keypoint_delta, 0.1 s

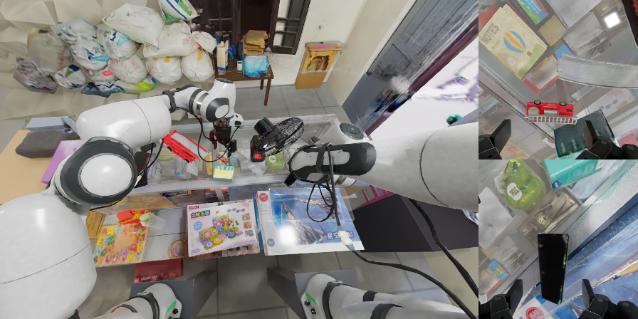R 267 697 319, -11 99 8, 77 13 -63, 74. L -89 713 450, -10 95 -29, 82 -9 -56, 89. Camera 767, 0 87 50, 100 0 0

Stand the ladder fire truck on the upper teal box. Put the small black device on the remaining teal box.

R498529504498499507502501497 L499519492504500498497501505
